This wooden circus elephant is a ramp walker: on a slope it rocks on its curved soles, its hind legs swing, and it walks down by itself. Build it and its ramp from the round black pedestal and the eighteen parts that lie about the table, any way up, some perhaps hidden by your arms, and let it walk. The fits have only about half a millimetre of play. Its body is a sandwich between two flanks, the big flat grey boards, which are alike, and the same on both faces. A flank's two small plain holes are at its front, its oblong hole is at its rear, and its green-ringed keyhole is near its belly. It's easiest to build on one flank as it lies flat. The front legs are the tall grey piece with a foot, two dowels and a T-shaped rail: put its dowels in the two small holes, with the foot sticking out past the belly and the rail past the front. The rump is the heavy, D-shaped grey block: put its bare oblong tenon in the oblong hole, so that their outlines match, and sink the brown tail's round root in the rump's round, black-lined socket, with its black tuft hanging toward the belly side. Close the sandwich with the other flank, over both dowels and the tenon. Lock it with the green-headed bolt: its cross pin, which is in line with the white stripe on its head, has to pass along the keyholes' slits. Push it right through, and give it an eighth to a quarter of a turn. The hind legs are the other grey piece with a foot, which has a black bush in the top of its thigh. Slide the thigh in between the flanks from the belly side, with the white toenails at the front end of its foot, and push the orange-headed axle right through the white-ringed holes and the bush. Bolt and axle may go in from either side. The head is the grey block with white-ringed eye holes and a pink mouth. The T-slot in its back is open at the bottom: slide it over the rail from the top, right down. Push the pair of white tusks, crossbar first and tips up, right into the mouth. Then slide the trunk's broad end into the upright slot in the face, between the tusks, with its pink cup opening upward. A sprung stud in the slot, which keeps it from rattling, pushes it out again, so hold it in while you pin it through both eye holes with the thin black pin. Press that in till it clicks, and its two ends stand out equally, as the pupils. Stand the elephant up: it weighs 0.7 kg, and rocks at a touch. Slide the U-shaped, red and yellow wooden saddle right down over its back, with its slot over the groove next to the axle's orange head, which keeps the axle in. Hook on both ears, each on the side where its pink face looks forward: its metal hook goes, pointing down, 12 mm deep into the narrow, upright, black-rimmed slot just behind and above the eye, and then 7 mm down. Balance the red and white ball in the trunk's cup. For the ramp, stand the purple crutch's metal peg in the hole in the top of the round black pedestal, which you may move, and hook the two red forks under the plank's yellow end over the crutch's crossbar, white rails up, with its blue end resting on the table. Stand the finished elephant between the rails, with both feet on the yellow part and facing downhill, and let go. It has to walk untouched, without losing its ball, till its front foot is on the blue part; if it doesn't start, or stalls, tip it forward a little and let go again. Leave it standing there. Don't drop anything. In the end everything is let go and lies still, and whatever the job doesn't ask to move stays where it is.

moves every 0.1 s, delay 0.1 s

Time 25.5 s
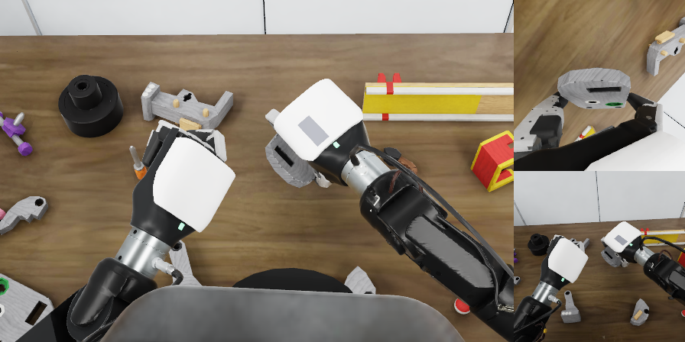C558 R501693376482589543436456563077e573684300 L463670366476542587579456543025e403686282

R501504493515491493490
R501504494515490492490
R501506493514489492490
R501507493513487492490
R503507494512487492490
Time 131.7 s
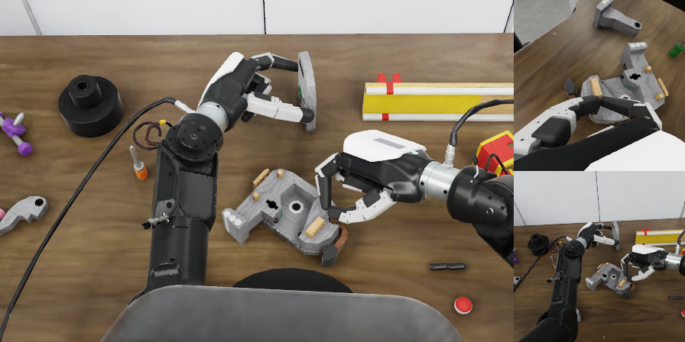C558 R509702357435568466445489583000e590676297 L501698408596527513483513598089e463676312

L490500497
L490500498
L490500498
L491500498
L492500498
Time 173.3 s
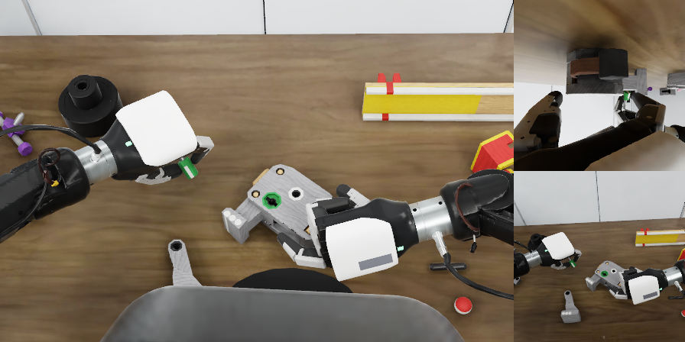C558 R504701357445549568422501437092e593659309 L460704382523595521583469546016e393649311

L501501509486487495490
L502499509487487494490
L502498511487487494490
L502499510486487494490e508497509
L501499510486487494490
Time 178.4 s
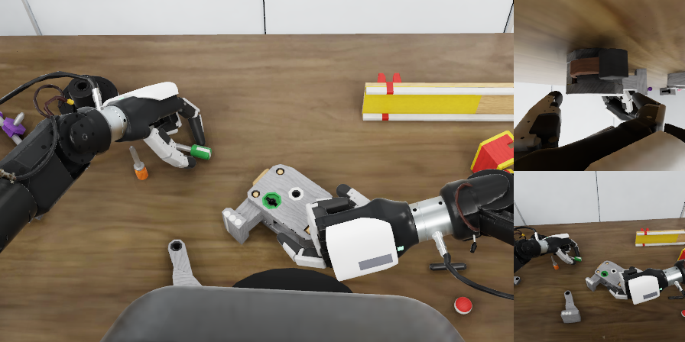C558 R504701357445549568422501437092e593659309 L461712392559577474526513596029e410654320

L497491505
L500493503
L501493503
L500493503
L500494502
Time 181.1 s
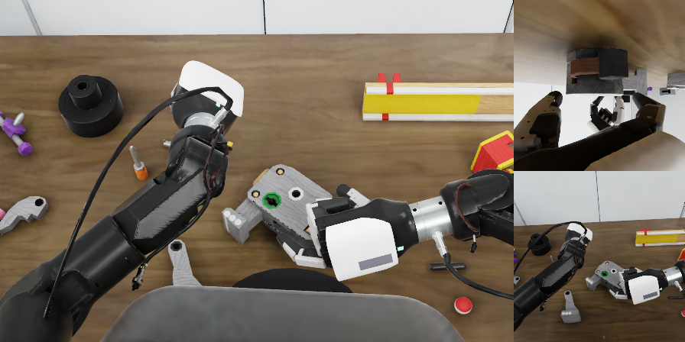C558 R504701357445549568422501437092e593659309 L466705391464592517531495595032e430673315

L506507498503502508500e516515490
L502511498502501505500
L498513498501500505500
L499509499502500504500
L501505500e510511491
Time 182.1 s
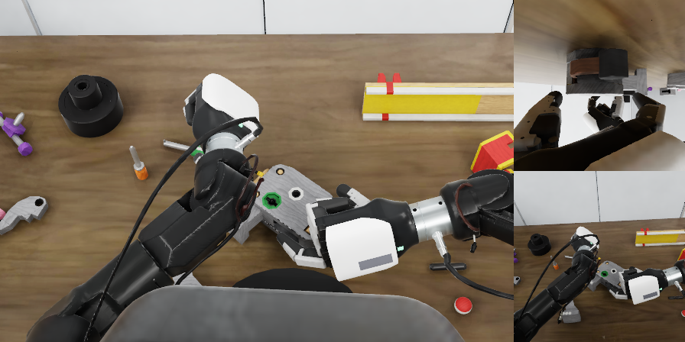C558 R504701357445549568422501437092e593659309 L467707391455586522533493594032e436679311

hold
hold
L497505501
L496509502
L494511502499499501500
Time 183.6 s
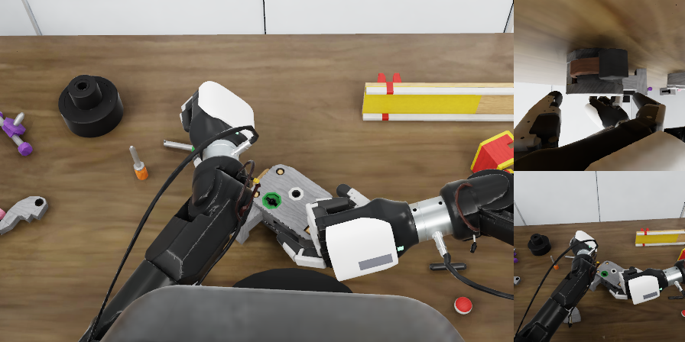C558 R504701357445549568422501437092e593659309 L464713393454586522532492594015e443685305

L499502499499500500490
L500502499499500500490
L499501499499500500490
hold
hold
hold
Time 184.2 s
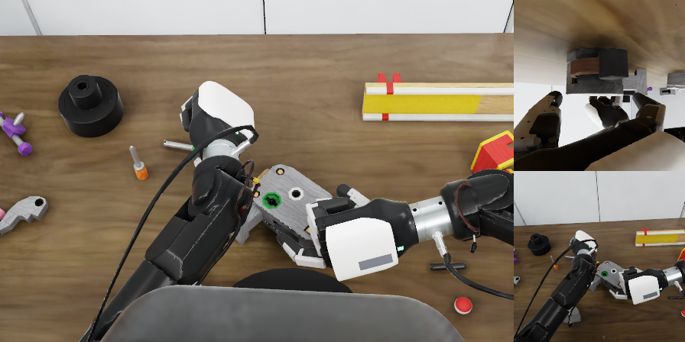C558 R504701357445549568422501437092e593659309 L464713393454586522532493594015e442685305

hold
L501487499
L501473499499500499490
L505466496498502492490
L510462496497503485490
L510468494496503482490
L509472494496503482490e499497503
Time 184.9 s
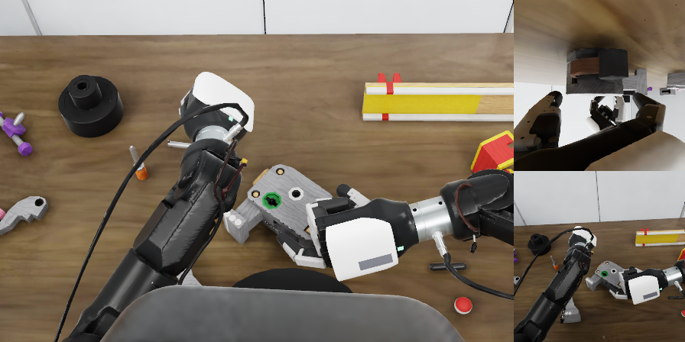C558 R504701357445549568422501437092e593659309 L467705388466593515535498594015e441684306

L508476493495503483490e499498502
L508478492495503482490
L509480492495503482490
L508480492495502483490
L507482492494502483490
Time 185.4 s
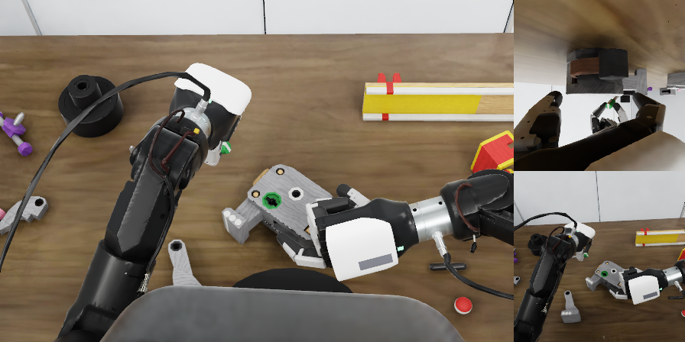C558 R504701357445549568422501437092e593659309 L474697382500600501541499591015e439683307

L508482492494503483490
L508483492494502483490e485494504
L507484493494502483490e481494503
L505486493494502484490
L506487493494502483490
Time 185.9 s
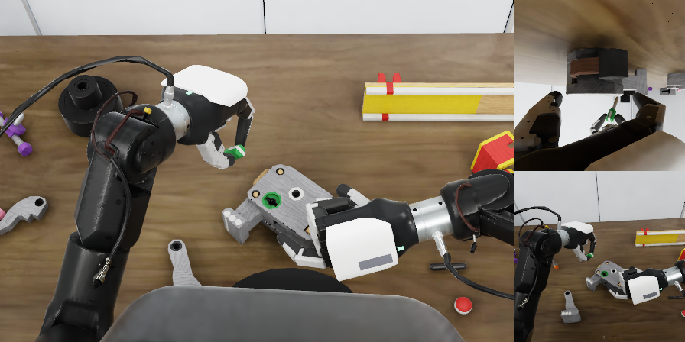C558 R504701357445549568422501437092e593659309 L479691376526596488547498588015e435681309

L507489492494501482490e485498499
L507491491493501483490e481497498
L505494491492502485490
L506495492492502484490
L508494492493502483490
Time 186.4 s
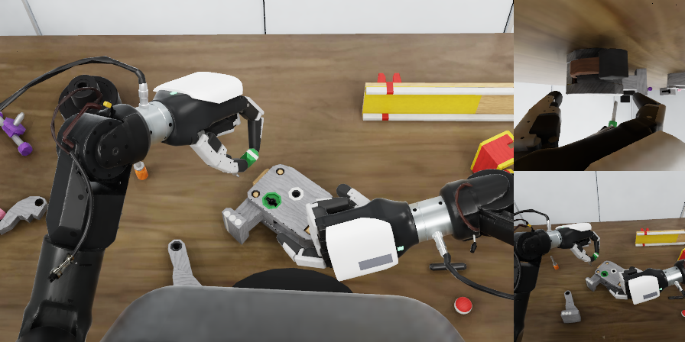C558 R504701357445549568422501437092e593659309 L485686370554579471552496585015e429681307

L509495491493502482490e487502493
L511496491492502482490e485501493
L505501493493502487490
L502503496494500492490
L503504497497500494490
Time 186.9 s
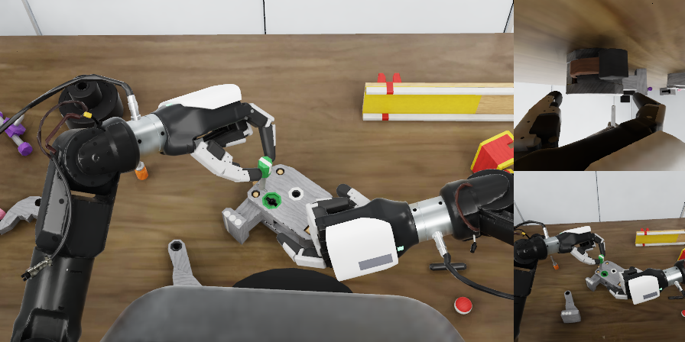C558 R504701357445549568422501437093e593659309 L489684365570559459555492583015e426683305

L504504498498500494490e490500496
L504506498498501494490e488499496
L501510498498501497490
L500509499498500498490
L501506499
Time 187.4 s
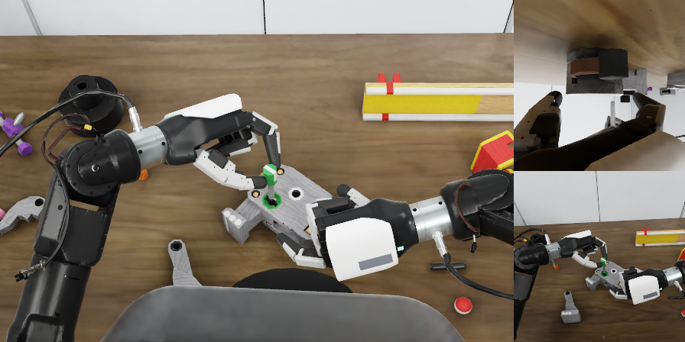C558 R504701357445549568422501437093e593659309 L491686364574551456556490583015e425683303

L501505500
L502503500e494498500
L502501501e494497501
hold
L499500502
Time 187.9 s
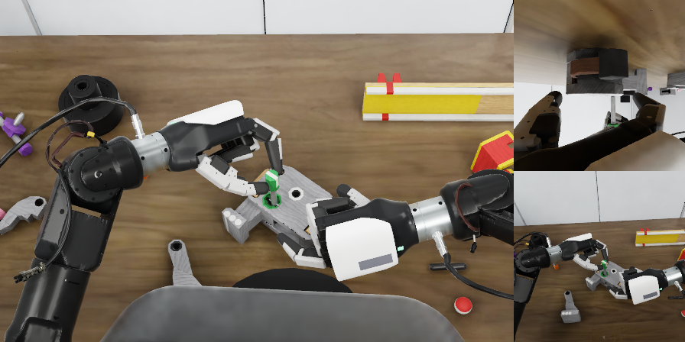C558 R504701357445549568422501437093e593659309 L491688363574550455556490582015e424684302

hold
hold
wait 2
L498500503499503500490
L497501504499506499490
L498501503500505500490
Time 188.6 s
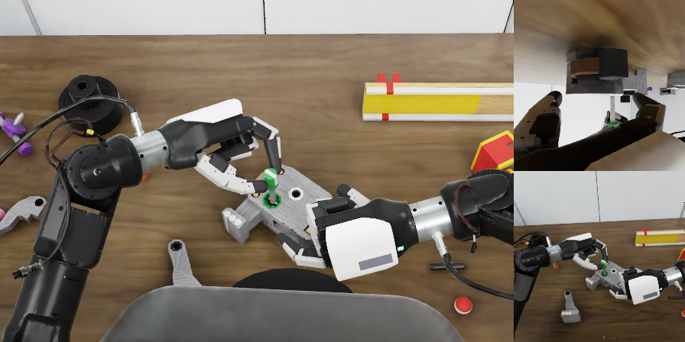C558 R504701357445549568422501437093e593659309 L491688364574549453558490581015e423683303

L499500502
hold
hold
hold
hold
L500499499
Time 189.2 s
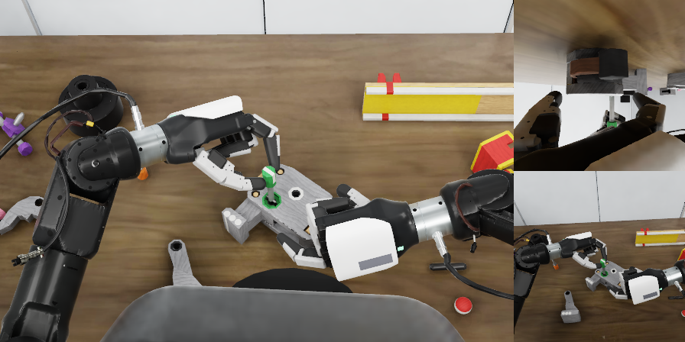C558 R504701357445549568422501437093e593659309 L490688364572549452559491580015e423681305

L501499499
L500501498
L500502497
L501502499e494497501
L503502502e495495503
L500504501
L497503498
L499502499
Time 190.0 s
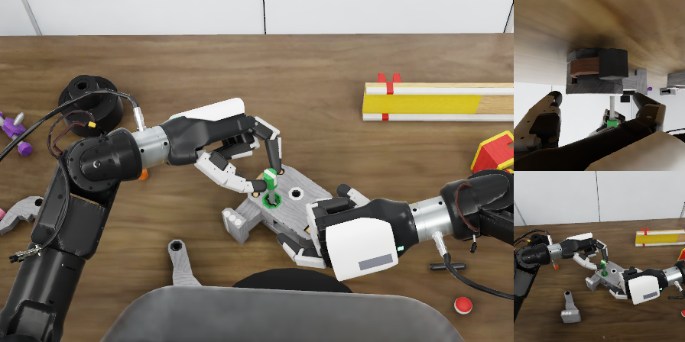C558 R504701357445549568422501437093e593659309 L491689364572549451560491579015e422680306

L503502502
L501503500
L498503498
L500503499
L502503501e497498501
L502503501e497497502
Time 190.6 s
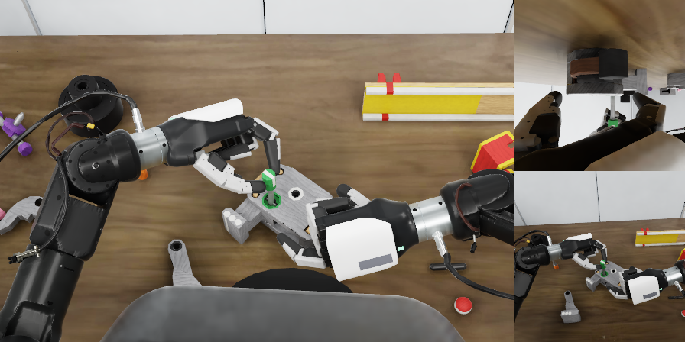C558 R504701357445549568422501437093e593659309 L491689364572549451560490579015e421680305

L501503501
hold
hold
hold
hold
L501502500
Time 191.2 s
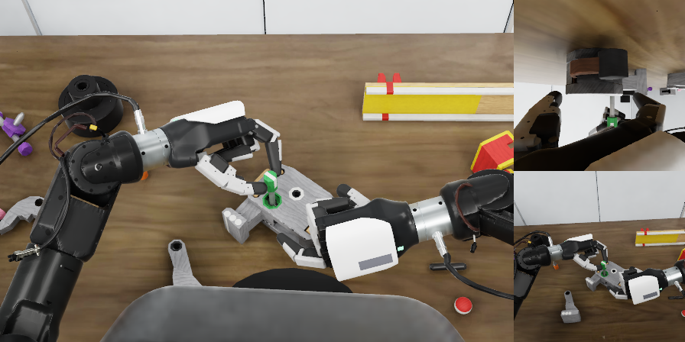C558 R504701357445549568422501437093e593659309 L491690364572549451560491579015e420680305

L500505499500501499490
L500508499
L500509500498500500490
L501506500
L500503500
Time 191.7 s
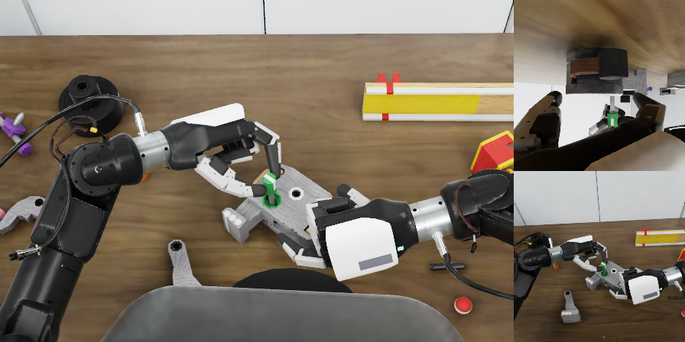C558 R504701357445549568422501437093e593659309 L491693364572549450561491579015e421680305

L500502499
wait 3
L501504500
L501507500
L500509500
L500507500
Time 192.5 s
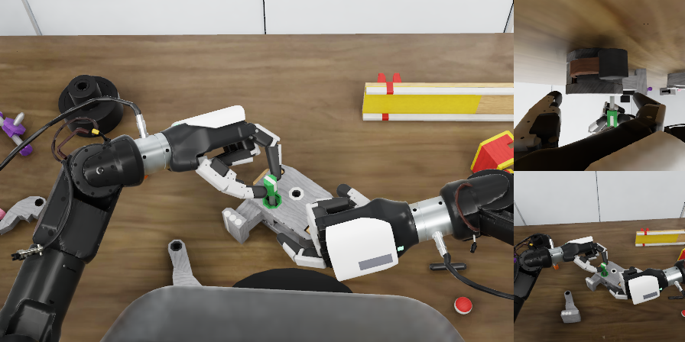C558 R504701357445549568422501437093e593659309 L491694364572548450561491579015e421680305

L500508500
L500508500500501500490
L500508500
L501505500
L501502500
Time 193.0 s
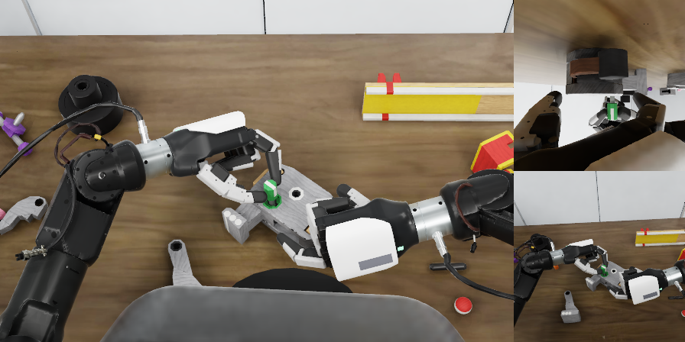C558 R504701357445549568422501437093e593659309 L491697364572548450561491579015e422681305

hold
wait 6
L500504500
L500507500
L500509500
L500505500
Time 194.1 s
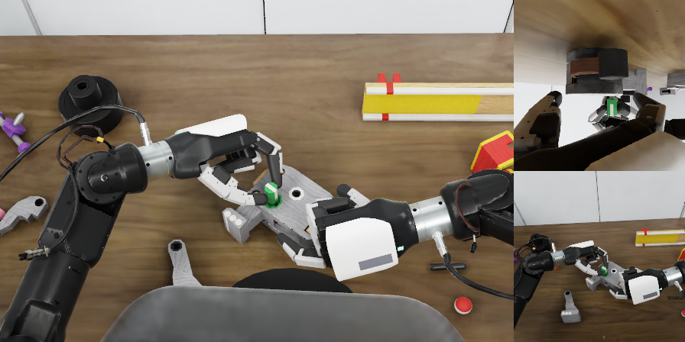C558 R504701357445549568422501437093e593659309 L491699364571548449561491578015e422681305

L500505500
L500507500
L500507500
L500504500
L500503500
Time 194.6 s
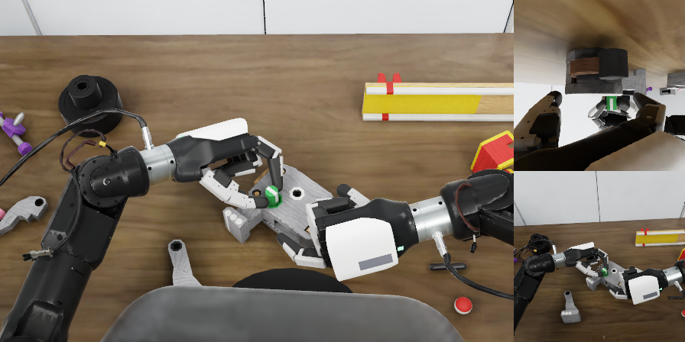C558 R504701357445549568422501437093e593659309 L491700364572549450562490578015e423681305

L500503500
L500503500
L499503500
L499503500
L499502500
L500502500
L499502500
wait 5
L500501500499499501527
L499501500499499501527
L499501499500500501516
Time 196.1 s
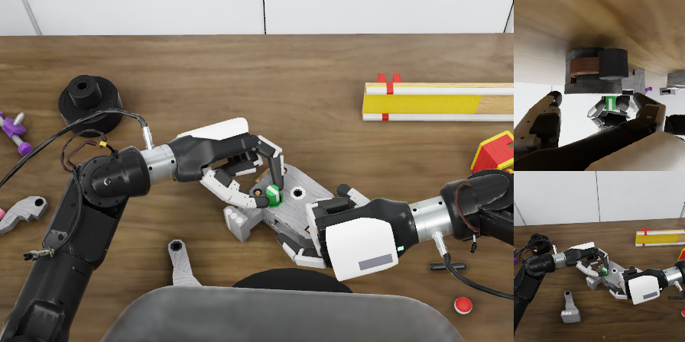C558 R504701357445549568422501437093e593659309 L491701365572548450561491579021e423681305

L500499498500500500505
L501497500
L500498500
L500498500
L496495503
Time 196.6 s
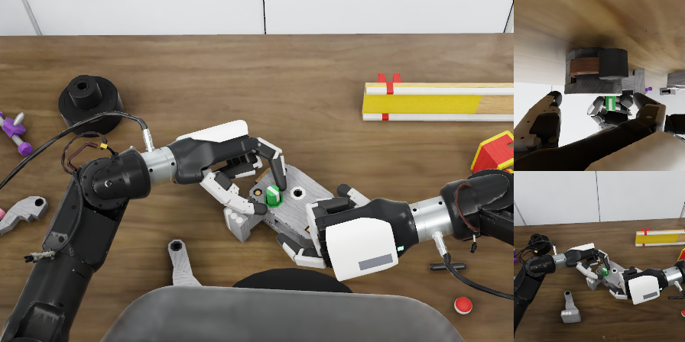C558 R504701357445549568422501437093e593659309 L491702364572548450560492579029e423681305

L493493506
L492493507
L492492508
L493491507
L494491507
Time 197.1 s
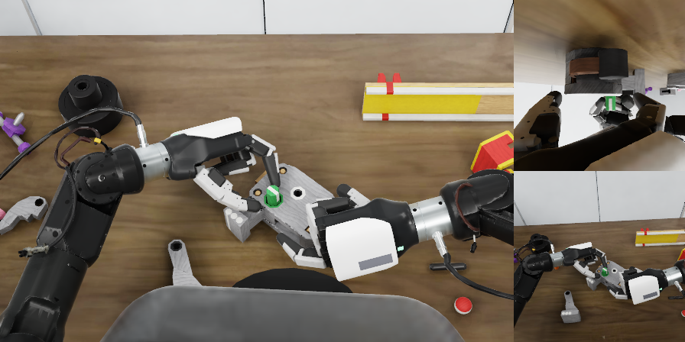C558 R504701357445549568422501437093e593659309 L488701366571549449561494579029e422680306

L494491507
L494491506
L496493505
L499494503
L500495502
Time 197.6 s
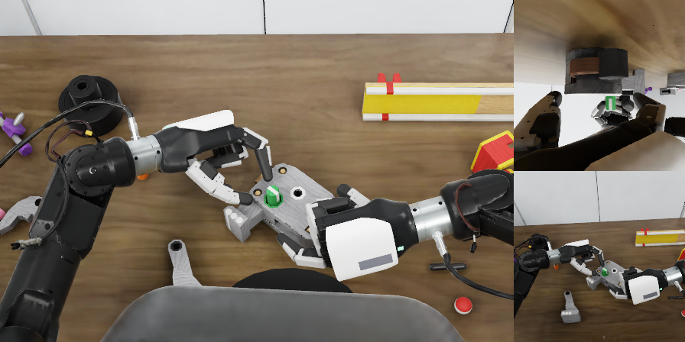C558 R504701357445549568422501437093e593659309 L486700367571549449561494579029e421678307

L500495502
L500496502
L500495502
L500496502
L500497501
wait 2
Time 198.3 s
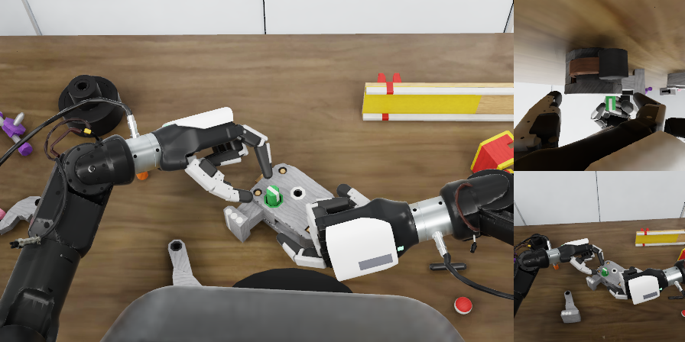C558 R504701357445549568422501437093e593659309 L486699368572548450560493579029e420678307

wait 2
R498496500499506500460 L488491499500496499500
R495491500499511500460 L476481498500491500500
R493488498498512501469 L470479498500489500500
R493491495498511501490 L467483496500488500500
R492492496498512501500 L465486495500487500500
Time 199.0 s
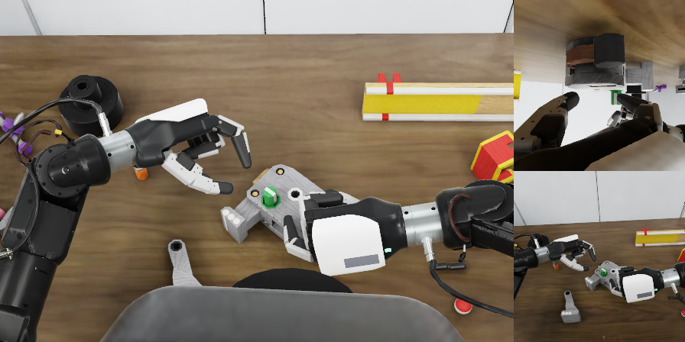C558 R503698358456550575414500449046e595659307 L479691368577548457552492585029e414679303

R494492498498512500500 L466487496500487500500
R493492497498512500500 L464490496500487501500
R492492498498513501500 L463492496500486500500
R492493497499511501500 L466494496500487500500
R491494496498511501500 L465500496499487500500
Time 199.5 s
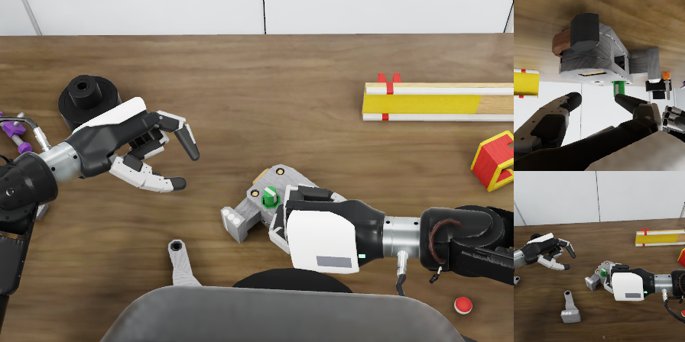C558 R501695359474551582405500470043e595662305 L463685367584548475533492594029e404681292

R490495497498513501500 L463504495499486500500
R491495497498511501500 L466506496499487500500
R489495496498512502500 L480505497499492501500
R489494498498516501500 L493503498499497501500
R487495497498518501500 L499502500
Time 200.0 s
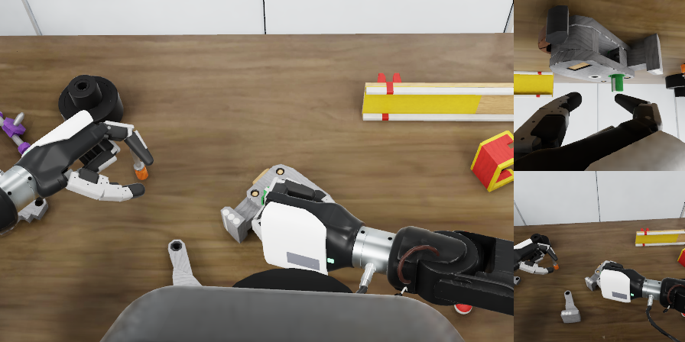C558 R498693359497554584400499497042e588669305 L450686366587548488517493598029e399682283

R485495496498517502500
R485496496498517502500e465517506 L499502501
R485497497497518501500e462515507
R484497498498517501500 L499502500
R483497498498517502500
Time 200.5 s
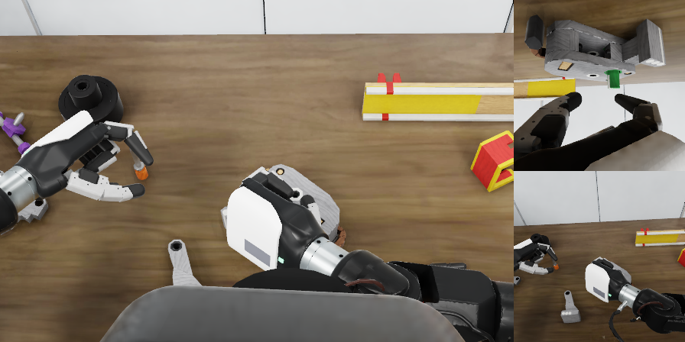C558 R494691359523556580404499529042e572677307 L450686366587548489517493598029e399682283

R485500498498517502500
R486504498497518501500
R490506500497513501500
R494507502498507501500
R499507505499504501500e490511489
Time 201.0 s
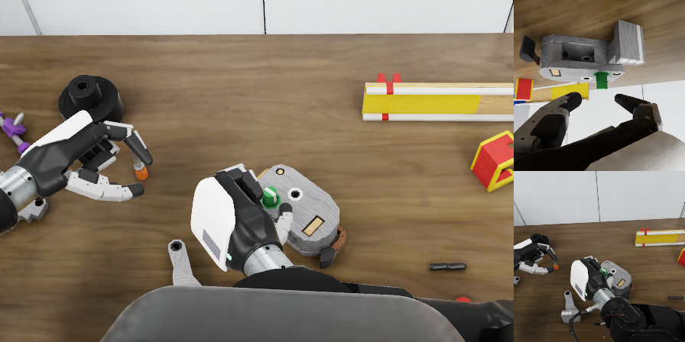C558 R489692358539558571413499549042e556684307 L450686366587548489516493598029e399682283

R502507506499505500500e492511488
R501508504499505501500
R500508504499504501500
R501505503
R500502502
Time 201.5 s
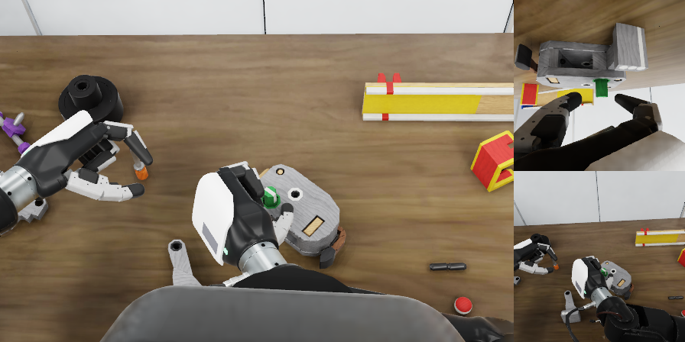C558 R490696361544559567417499555042e552687303 L450686366587548489516493598029e399683283

Re497503496 Le504503500
Re497503496 Le504503500
hold
hold
hold
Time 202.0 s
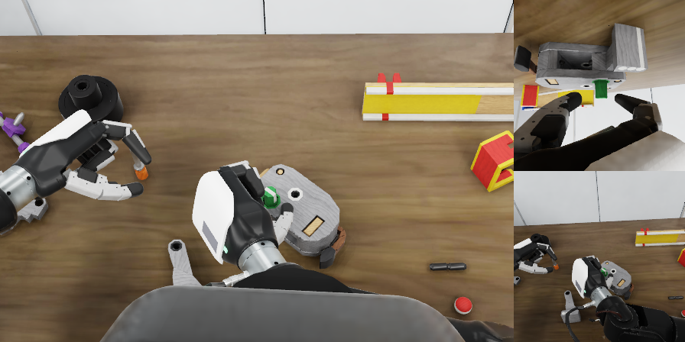C558 R490696361544560567417498556042e552687302 L449686366587548490516492598029e400683283

hold
hold
hold
hold
R503503503
R504505506
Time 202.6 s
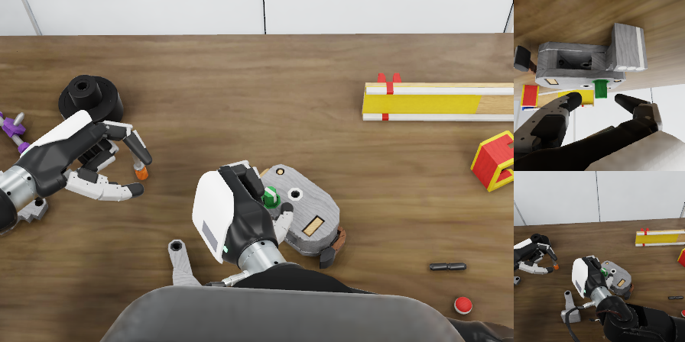C558 R489696361544560567417498556042e552688302 L450686366587548489516493598029e400683283

R505506507
R506506507
R505505505
R504505505
R504505505e502503496
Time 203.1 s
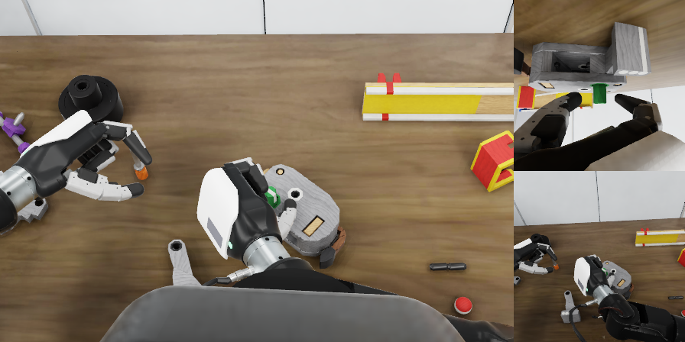C558 R491698364544559568417498555042e553688302 L450686366587548489516493598029e400683283

R505505506e502503496
R504504503500501500483
R503502501500501499483
R502501500500500500494
hold
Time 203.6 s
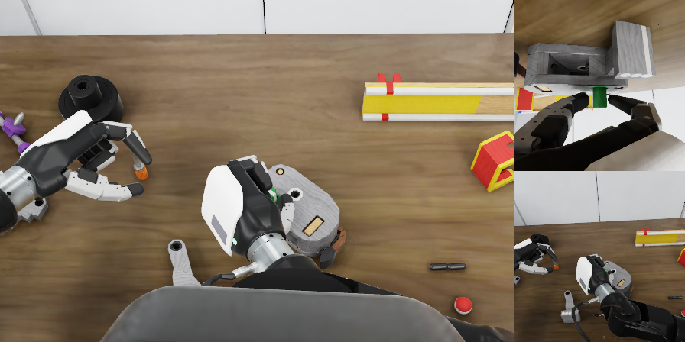C558 R492699365544559568417498556024e554688301 L450686366587548489516493598029e400683283

hold
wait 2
R500500500500500500490
R500500500500500500490
hold
hold
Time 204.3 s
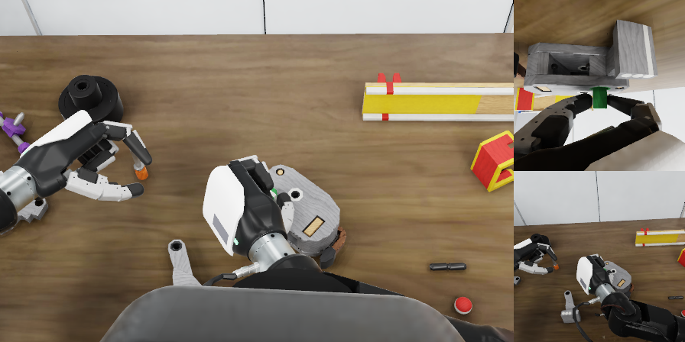C558 R492699365544559568417498556016e554688301 L450686366587548489516493598029e400683283

hold
hold
R500500500500501500488
R500500500500500500488
R499500500500500500490
R500500500500500500490
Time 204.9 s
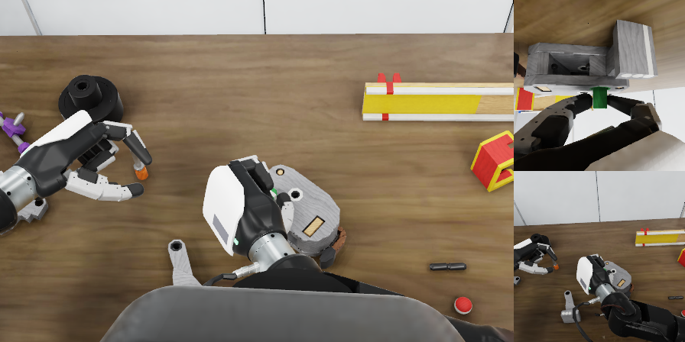C558 R492699365544559568417498556016e556688301 L449686366587548489516493598029e400683283

R500500500500500500490
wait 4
R499502500501493499490
R499503500502485498490
R501503500502481498490
R501502500501480498490
R501502500500480498490
R502502500500481498490
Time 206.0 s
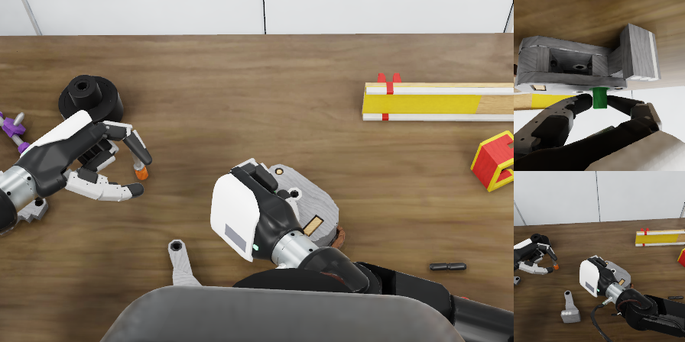C558 R491699366525558578406497533016e566684303 L449686366587548489516493598029e400683283

R503502501501481498490e530474515
R502502501501481498490e527472516
R502502501501480498490
R503502502501481498490
R503503502500481498490
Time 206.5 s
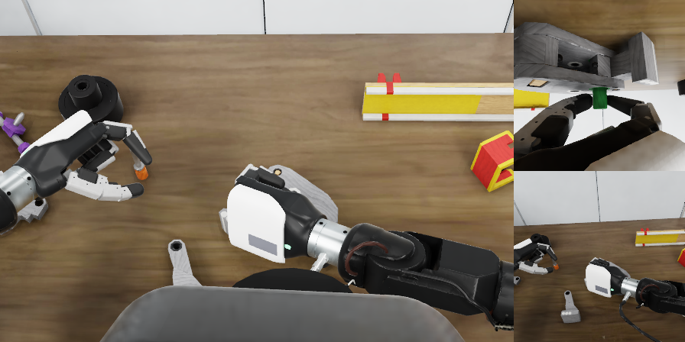C558 R490699366498557582400497500016e579673308 L449686366587548489516493598029e400683283

R503503503500481497490
R503503503500481497490
R503503503500482498490
R503503503500482498490
R503503503500482498490e496478516
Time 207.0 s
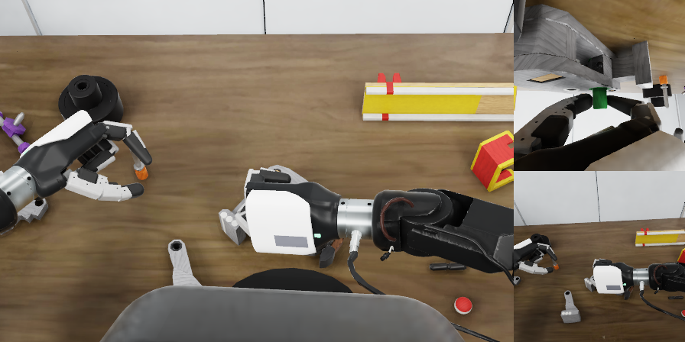C558 R490699366469557576407497464016e582663314 L449686366587548489516493598029e400683283

R503503503501481498490e492478517
R503503503501481498490
R502503504501482498490
R502503505501482497490
R502503505501489497490
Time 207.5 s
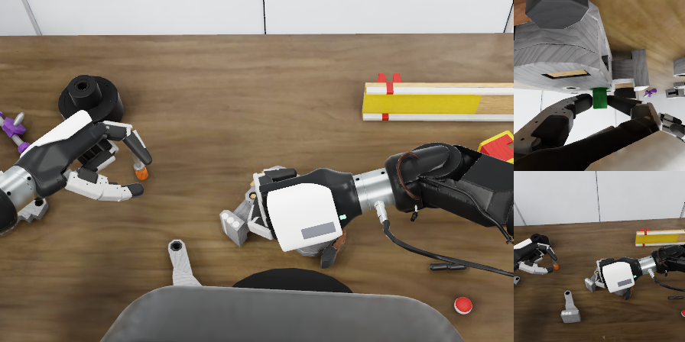C558 R489699365446556562424497436016e579656320 L449686366587548489516493598029e400683283

R502503505501497498490
R501502503
R502503502
R502503503
R502503503
R502503502
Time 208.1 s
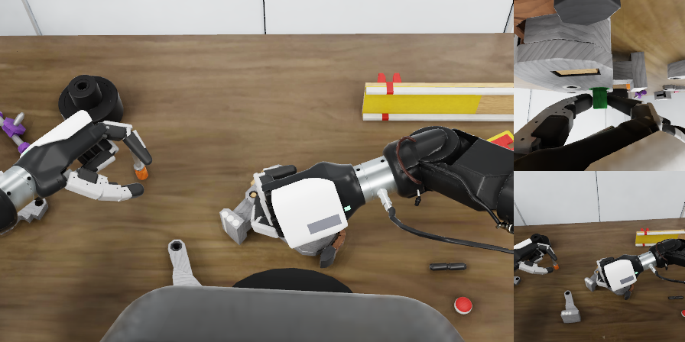C558 R489699366444557560426498433016e576655322 L449686366587548489516493598030e400683283

R502503501
R501502501
R501502501
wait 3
R501501500499500499514
R501501500499500499509
R500501499500500500507
hold
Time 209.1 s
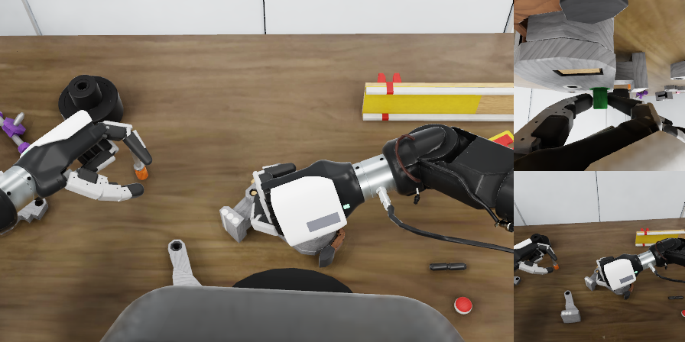C558 R489699367444556561426499433016e576655322 L449686366587548489516493598030e400683283

hold
R500501498
R499501497499500500511
R497500496499500500511
R505491488499500500507
R513481481
R511483485
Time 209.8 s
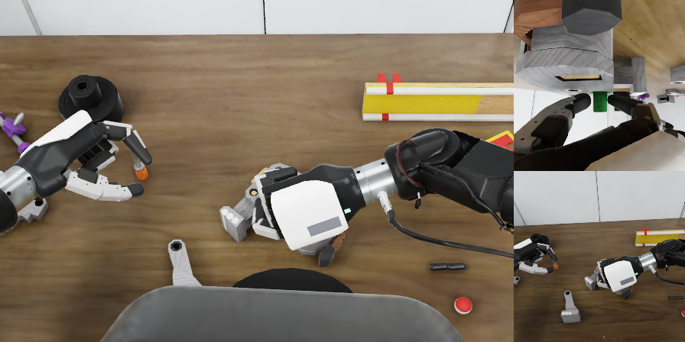C558 R492699364447559561425501434022e578654321 L449686366587548489516493598030e400683283

R503487493
R496491498
R495492499500499503500
R495492500
R495492500
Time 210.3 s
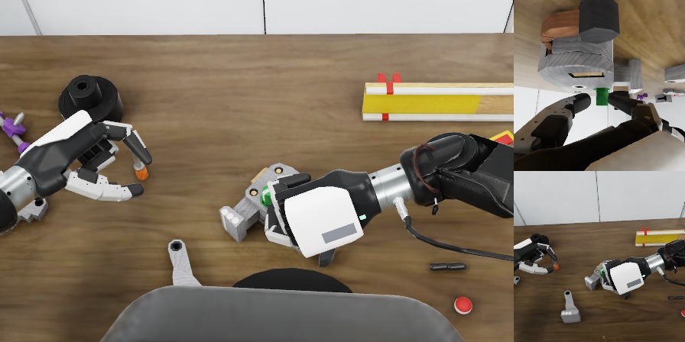C558 R494698362447559561425501434022e583653319 L449686366587548489516493598030e400683283

R496494499
R497495500
R498496500
R499497500
hold
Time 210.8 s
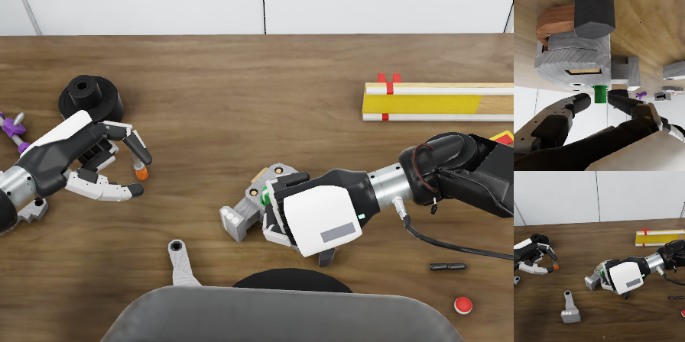C558 R494697362446558561425500434022e583653319 L449686366587548489516493598030e400683283

hold
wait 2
L502498495506503505540
L504497489511506510540
L506498485514508512525
L505500484515508513509
